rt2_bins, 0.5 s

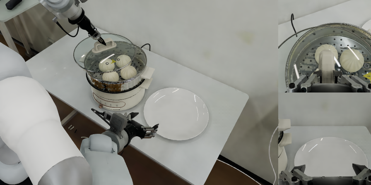R 334 -313 223, 87 0 -50, 1 -100 0, 90. L 510 53 308, 44 -22 -87, -42 -91 1, 22. Camera -96 -581 966, 53 38 -76, 58 -81 0

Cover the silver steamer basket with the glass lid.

0 128 128 128 128 128 128 0 131 103 128 128 128 139 255
